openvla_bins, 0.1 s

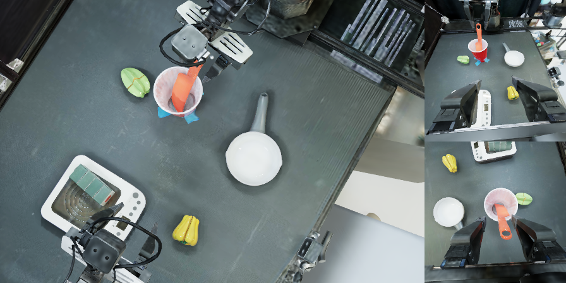R -32 -138 1009, -39 56 73, -75 -66 10, 49. L -129 132 909, 43 -65 63, 86 50 -9, 61. Camera 1156, 0 -16 -99

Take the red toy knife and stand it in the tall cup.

132 121 113 128 128 128 202 128 128 128 128 128 128 252
